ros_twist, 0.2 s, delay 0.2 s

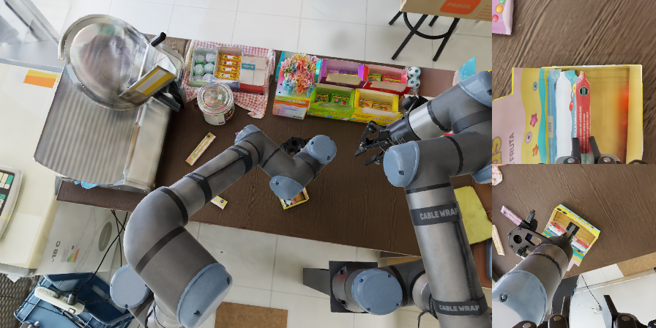R 334 -276 369, -15 45 -88, -60 -75 -29, 32. L 335 -116 58, -7 18 -98, 36 -91 -19, 12. Camera 66 6 1203, 28 2 -96, 3 -100 -1

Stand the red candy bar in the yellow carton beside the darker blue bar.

right_twist: {linear: {x: 0.000, y: 0.000, z: 0.000}, angular: {x: 0.00, y: 0.00, z: 0.00}}
right_gripper: {position: 0.032}
left_twist: {linear: {x: -0.003, y: 0.000, z: 0.002}, angular: {x: 0.00, y: 0.00, z: 0.00}}
left_gripper: {position: 0.027}
